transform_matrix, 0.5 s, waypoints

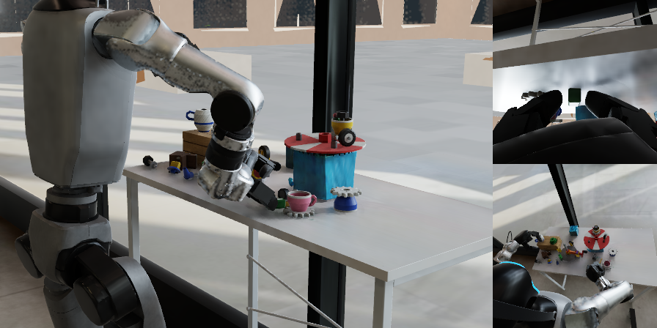R 277 -162 15, 67 -24 -70, 32 95 -1, 26, tips -25 62 125, -25 94 118, -53 38 50. L 327 167 209, -6 -60 -80, 85 -45 27, 37, tips 22 60 122, 25 102 125, 50 39 48. Camera -589 -1060 372, 65 72 -22, 74 -67 1
right matrix: -0.667 0.325 0.671 0.277 0.220 0.946 -0.239 -0.162 -0.712 -0.012 -0.702 0.015; gripper: 0.026; thumb: -0.025 0.062 0.125; index: -0.025 0.094 0.118; middle: -0.053 0.038 0.050
left matrix: 0.519 0.853 -0.059 0.327 0.668 -0.447 -0.595 0.167 -0.534 0.270 -0.801 0.209; gripper: 0.037; thumb: 0.022 0.060 0.122; index: 0.025 0.102 0.125; middle: 0.050 0.039 0.048

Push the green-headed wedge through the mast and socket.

right matrix: -0.666 0.336 0.666 0.278 0.229 0.942 -0.245 -0.164 -0.710 -0.010 -0.705 0.014; gripper: 0.000; thumb: -0.024 0.069 0.123; index: -0.023 0.089 0.116
left matrix: 0.519 0.853 -0.058 0.327 0.668 -0.447 -0.595 0.166 -0.534 0.270 -0.801 0.209; gripper: 0.043; index: 0.025 0.101 0.125
